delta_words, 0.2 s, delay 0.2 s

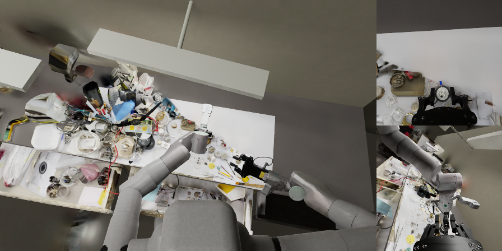R 192 997 291, -90 0 44, 35 -59 72, 23. L 77 1166 497, 11 82 56, 98 0 -20, 33. Camera 1190, 0 91 41, 100 0 0

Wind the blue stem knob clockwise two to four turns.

R up 2 away 1 tipaway 38 tipright 18 open 1 L left 1 up 24 near 2 cw 7 close 11
